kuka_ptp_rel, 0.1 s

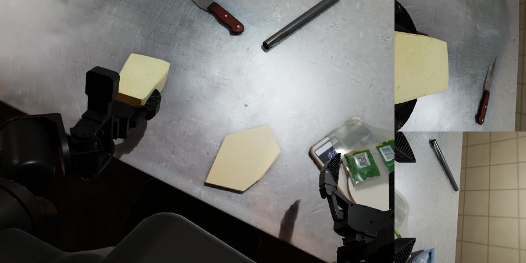R joints 47 -12 -6 -149 -12 22 2, 367 -222 155, 95 15 -27, 16 -99 0, 105. L joints 44 42 6 -149 61 33 50, 320 278 74, 75 11 -66, 14 -99 0, 85. Camera 148 38 778, 19 9 -98, 44 -90 0

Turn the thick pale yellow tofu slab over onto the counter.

L: PTP_REL {A1 0.26, A2 2.16, A3 -0.68, A4 0.15, A5 0.94, A6 -2.08, A7 1.07}
L: GRIP(78.9)
